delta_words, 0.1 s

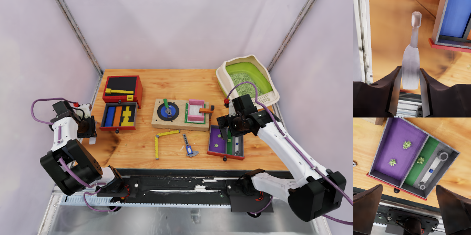R 244 717 331, -11 91 39, 96 0 29, 86. L -440 764 348, -8 92 38, 99 3 14, 29. Camera 854, -1 86 50, 100 2 0

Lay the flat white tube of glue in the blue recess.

R right 0 open 1 L right 29 up 41 away 61 tipaway 3 cw 2 tipleft 1 close 29
